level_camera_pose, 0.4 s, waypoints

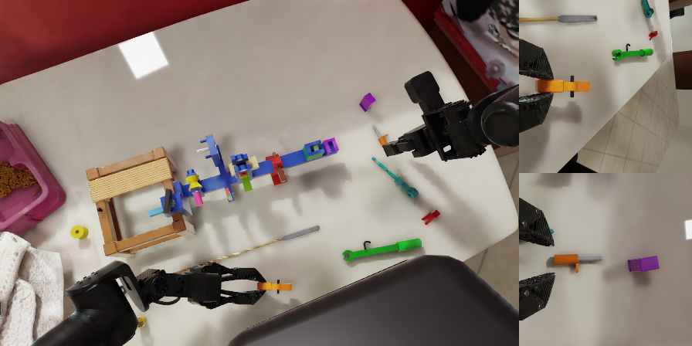R 330 886 295, -15 96 22, 89 3 45, 33. L 4 895 -37, 83 56 -3, -4 -1 -100, 16. Camera 942, 0 97 24, 100 0 0
R582722324485596522589503545033 L501724241583556497496499400016

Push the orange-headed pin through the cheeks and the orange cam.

R582729323475587543589503545033 L501723241583556497496499400000
